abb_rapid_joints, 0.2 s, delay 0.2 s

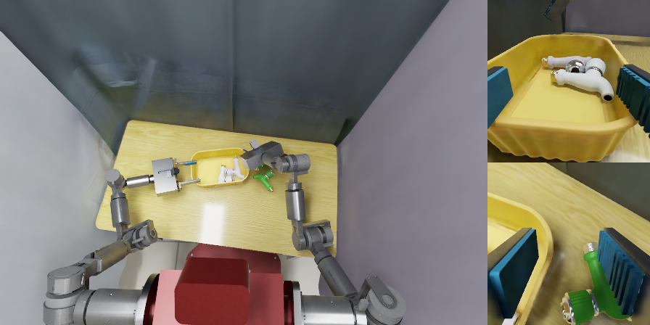R joints 147 -108 -88 -58 1 79 -19, 565 -66 104, 54 31 -78, 49 -87 -1, 42. L joints -114 -98 64 -67 -65 94 95, 472 161 73, 27 -95 -13, -96 -28 0, 74. Camera 76 -43 1124, 39 0 -92, 3 -100 1
T_ROB_R: MoveAbsJ [147.4,-108.2,-87.7,-57.9,0.6,79.3,-18.8], vmax, fine, tool0;
T_ROB_R: g_MoveTo 41.8;
T_ROB_L: MoveAbsJ [-113.8,-98.1,63.7,-66.6,-65.5,93.6,94.7], vmax, fine, tool0;
T_ROB_L: g_MoveTo 74.0;

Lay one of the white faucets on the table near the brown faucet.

T_ROB_R: MoveAbsJ [156.3,-112.3,-96.9,-45.0,0.5,81.0,2.9], vmax, fine, tool0;
T_ROB_R: g_MoveTo 42.0;
T_ROB_L: MoveAbsJ [-113.5,-98.1,64.6,-67.9,-63.8,93.5,94.3], vmax, fine, tool0;
